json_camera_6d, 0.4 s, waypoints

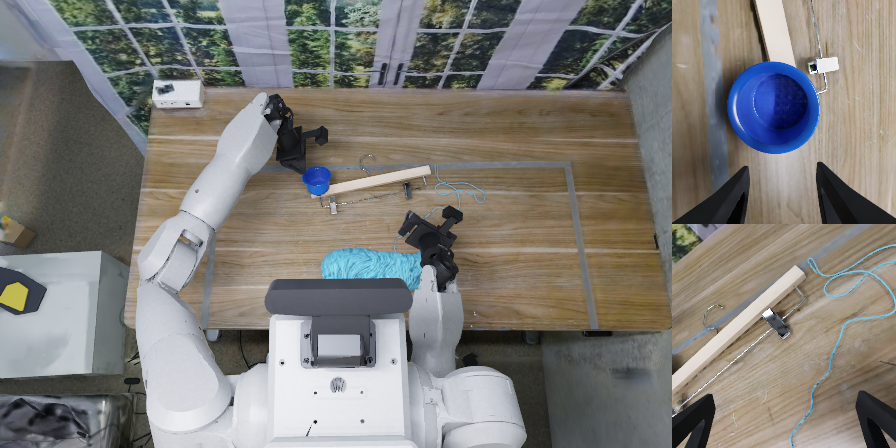R 227 -5 1308, -2 -55 84, 85 43 31, 89. L -93 -160 1371, 32 55 77, -1 82 -58, 43. Camera 1371, 1 -30 -95
{"right": {"position": [0.227, -0.005, 1.308], "rotation": [0.532, -0.715, -0.453, 0.847, 0.435, 0.307], "gripper": 0.089}, "left": {"position": [-0.093, -0.160, 1.371], "rotation": [0.948, -0.174, -0.266, -0.012, 0.817, -0.577], "gripper": 0.043}}

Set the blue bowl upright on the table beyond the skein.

{"right": {"position": [0.227, -0.005, 1.308], "rotation": [0.532, -0.715, -0.453, 0.847, 0.435, 0.307], "gripper": 0.089}, "left": {"position": [-0.070, -0.134, 1.372], "rotation": [0.942, -0.221, -0.253, -0.013, 0.729, -0.684], "gripper": 0.044}}
